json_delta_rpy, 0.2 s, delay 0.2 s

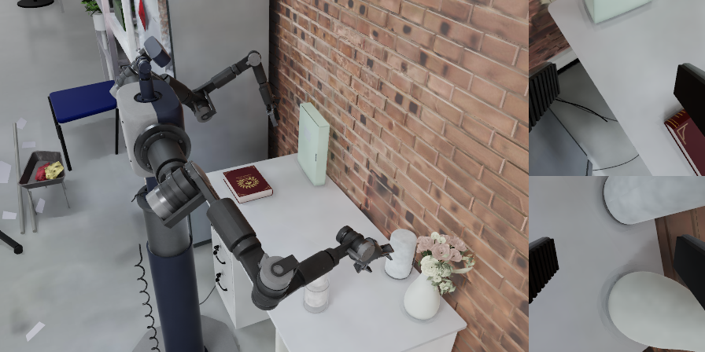R 624 -510 154, 61 22 -76, 79 -18 58, 73. L 649 448 212, 24 -29 -93, -52 -84 13, 75. Camera -204 -1516 1366, 31 77 -56, 93 -37 0

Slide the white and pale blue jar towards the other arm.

{"right": {"position": {"x": 28.6, "y": -2.6, "z": -17.5}, "rotation": {"roll": -1.1, "pitch": -3.6, "yaw": 0.7}, "grip": 1.00}}
